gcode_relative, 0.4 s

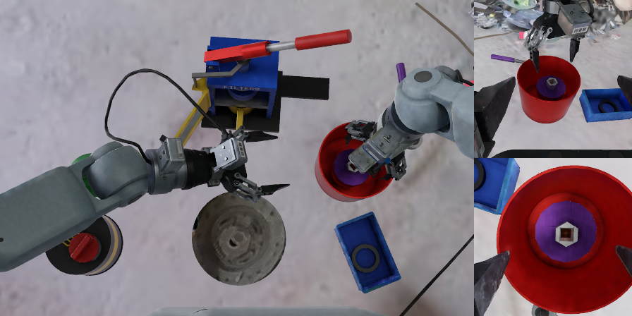R 352 -234 150, -13 13 -98, 74 68 -1, 96. L 325 -55 294, 14 -92 -38, -97 -21 15, 91. Camera 127 26 1329, 19 0 -98, 0 -100 0

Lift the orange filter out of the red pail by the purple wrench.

T1 G91 G1 X-0.4 Y1.0 Z-0.6 A0.1 B-0.1 C0.0 S96.0
T2 G91 G1 X6.0 Y-58.6 Z-70.9 A6.2 B-5.6 C3.7 S91.6
